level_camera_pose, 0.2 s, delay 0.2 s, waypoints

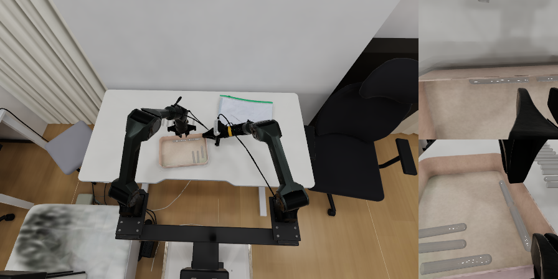R -35 1052 580, -94 35 2, 3 1 100, 4. L -152 1037 576, -3 100 3, 100 3 6, 20. Camera 1106, -1 88 47, 100 1 0
R491763395406535502503501600004 L462759394497600503600503506020

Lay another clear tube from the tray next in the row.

R492765395408538502503501600003 L467759386498600504600501505019
